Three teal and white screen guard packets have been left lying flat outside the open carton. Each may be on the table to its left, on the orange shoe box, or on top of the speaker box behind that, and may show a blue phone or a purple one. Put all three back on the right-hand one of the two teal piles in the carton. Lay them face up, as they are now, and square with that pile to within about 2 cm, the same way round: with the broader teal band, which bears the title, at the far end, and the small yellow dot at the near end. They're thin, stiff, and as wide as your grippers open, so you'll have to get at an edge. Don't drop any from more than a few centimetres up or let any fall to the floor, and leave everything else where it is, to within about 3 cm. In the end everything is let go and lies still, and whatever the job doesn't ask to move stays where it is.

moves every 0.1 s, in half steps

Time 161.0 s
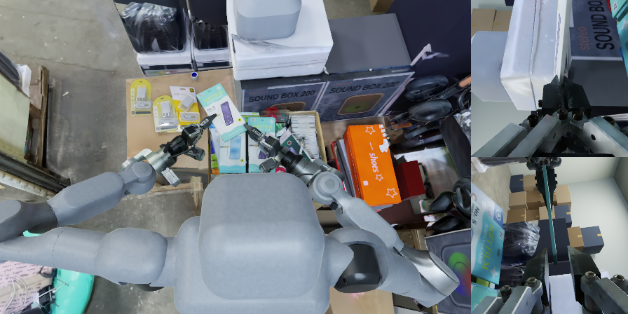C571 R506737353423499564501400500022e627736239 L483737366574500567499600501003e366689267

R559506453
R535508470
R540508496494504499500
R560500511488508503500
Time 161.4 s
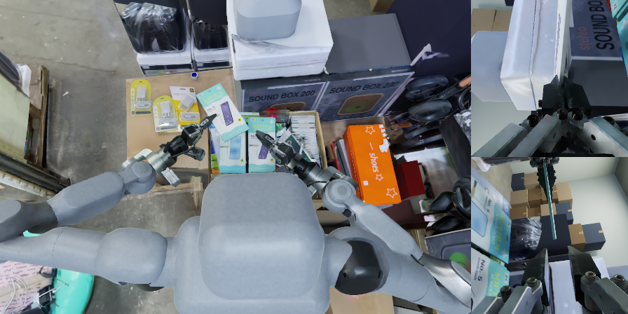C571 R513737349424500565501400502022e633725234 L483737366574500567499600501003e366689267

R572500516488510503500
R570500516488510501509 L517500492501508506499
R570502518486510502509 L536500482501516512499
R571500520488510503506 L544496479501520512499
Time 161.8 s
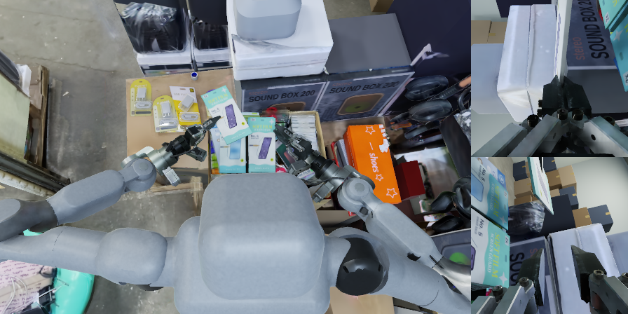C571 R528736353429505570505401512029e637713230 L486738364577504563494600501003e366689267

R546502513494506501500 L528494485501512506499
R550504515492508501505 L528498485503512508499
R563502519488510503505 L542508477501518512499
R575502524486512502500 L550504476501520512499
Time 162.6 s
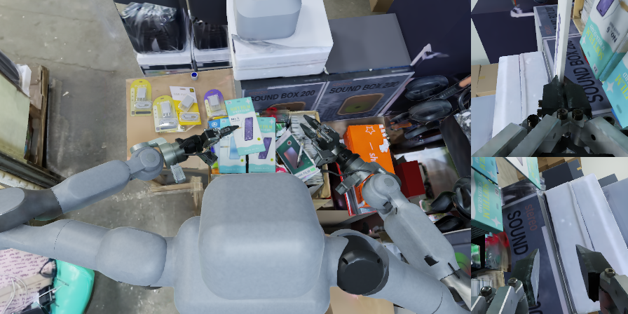C571 R551735360437512577513404526039e636707221 L501740356588517544479598505003e368689275

R552500516492508501500 L521506492503512508499
R552500516492508501505 L521510492501512508499
R558500516490508503505 L527516487501514510499e506512521
R563500519490510503500 L529512487501514510499e508512521
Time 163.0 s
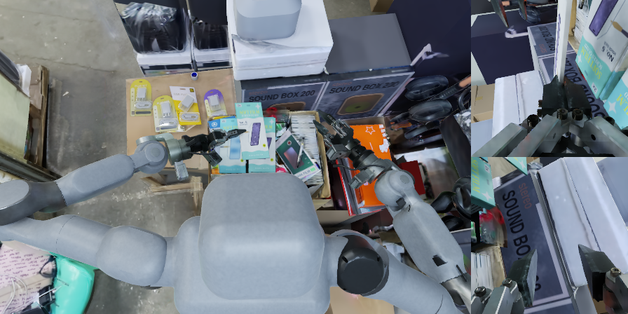C571 R561735363441516579517407532043e635706218 L507743353591522535473596508003e369690279

R552500516492508503500 L523514487499512508499
R531500509496506500500 L513508494501506506499
R515502504 L513508494503506506499
R504502502 L517508490501510506499
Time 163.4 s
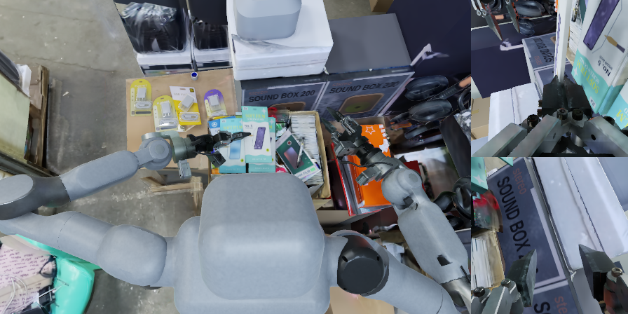C571 R567735364443518581518408533044e635706217 L511745351592526529470595510003e370691283

L517508490501510506499
L512508497501506506499
L511508495500506504499
L511506495500506504499
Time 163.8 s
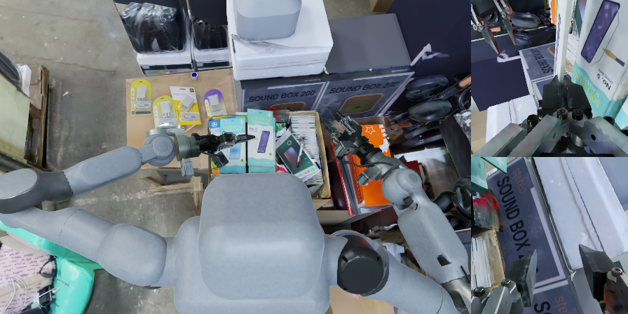C571 R567735365444518581518408534044e635706217 L514746350592530524467594511003e372691286

L512506497500506504499
L512506497500506504499
L506504497
hold
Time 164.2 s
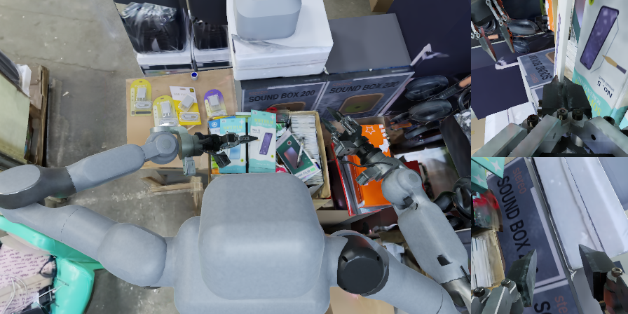C571 R567735365444518581518408534044e635706217 L515747349592532521465593513003e373691289

hold
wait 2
L498514500500498500499
L498524500500496500499
L500526498
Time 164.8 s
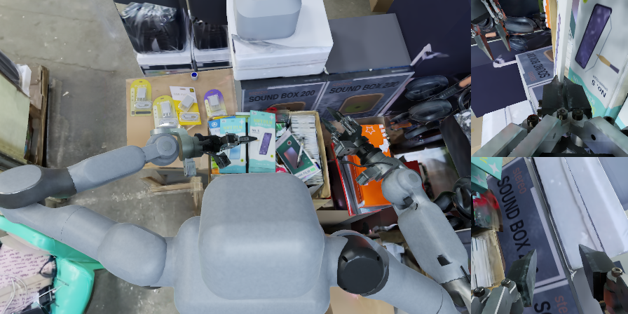C571 R567735365444518581518408534044e635706217 L515749349592532523465593513003e373691289

L500522496500498500499
L498518500500496500499
L498520498
L500518496498498500499
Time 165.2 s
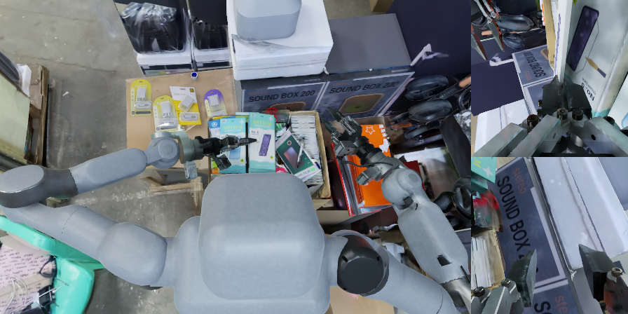C571 R567735365444518581518408534044e635706217 L515753349592532525465593512003e373693289

L500516498
L498514498500498500516
L496514498500498500516
L498512496500500500513
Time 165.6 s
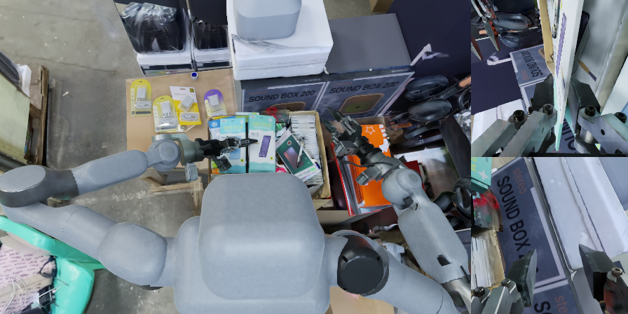C571 R567735365444518581518408534044e635706217 L515755349591532526465593512015e373693289

L498506498500500500505
L498504500
L498504500
L498504500
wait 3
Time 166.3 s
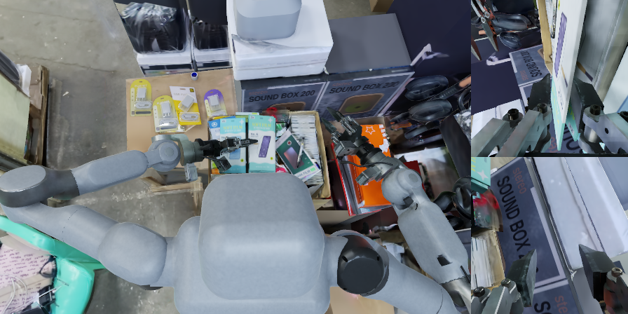C571 R567735365444518581518408534044e635706217 L515755349591532526465593512018e373693288

L476500499500496500500
L451500497500490500500
L443486494500488498500
L447470494502488496500
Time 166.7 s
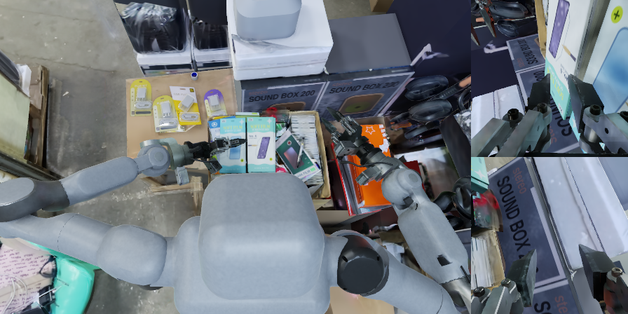C571 R567735365444518581518408534044e635706217 L504754350589531533464593509018e369691279

L444446504503484492500
L443426512505482487500
L448434520505490491524
L458456519504498498524
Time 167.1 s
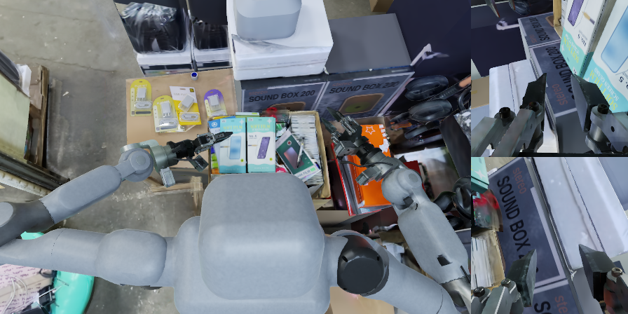C571 R567735365444518581518408534044e635706217 L493743352588525541469595508031e366687265

L462470522502500500517
L478482517500500500505
L482486516502500500521
L479486512502500500521
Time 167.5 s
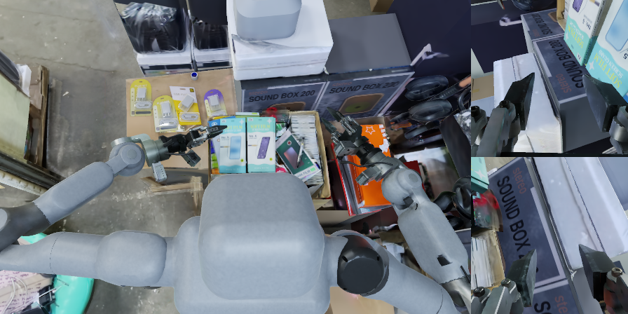C571 R567735365444518581518408534044e635706217 L488740354588525541469595508053e365686261

L475486515502498500515
L481486512
L487488510
L487490510
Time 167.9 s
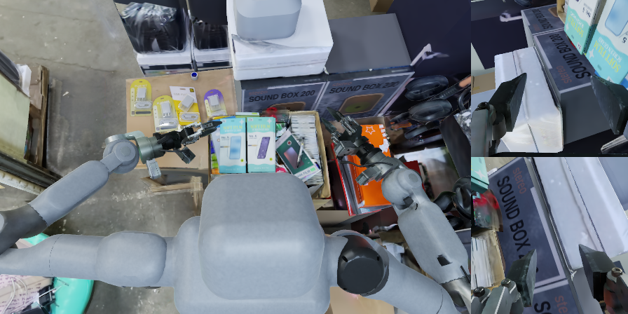C571 R567735365444518581518408534044e635706217 L485738356588525541469595508062e365685259

L487490510
L487490510
L489490507
L494492505
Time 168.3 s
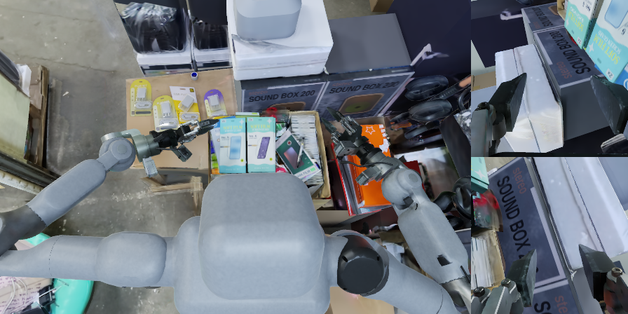C571 R567735365444518581518408534044e635706217 L483737357588525541469595508062e365685258

L498494504
L500494502
L500496502
L500496502
L500496502
hold
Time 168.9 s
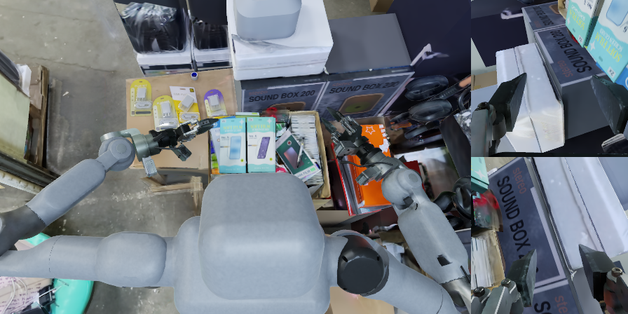C571 R567735365444518581518408534044e635706217 L482737358588525541469595509062e365685258

hold
hold
hold
hold
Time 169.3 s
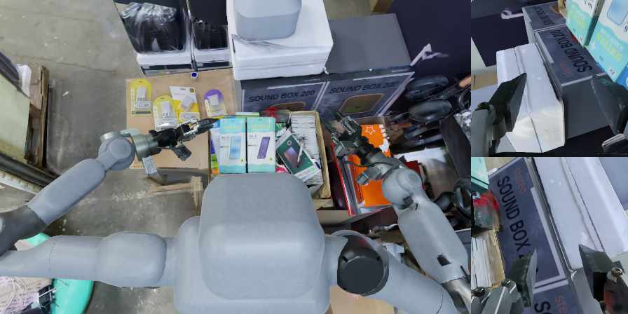C571 R567735365444518581518408534044e635706217 L482736358588524541469595509062e365685258

hold
hold
hold
hold
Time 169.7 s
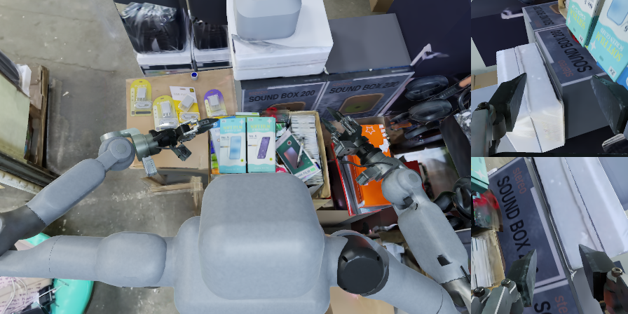C571 R567735365444518581518408534044e635706217 L482736358588524541469595509062e365685258

hold
hold
hold
hold
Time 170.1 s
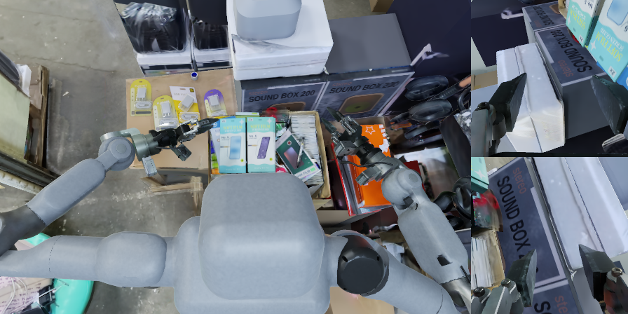C571 R567735365444518581518408534044e635706217 L482736358588524541469595509062e365685258

done
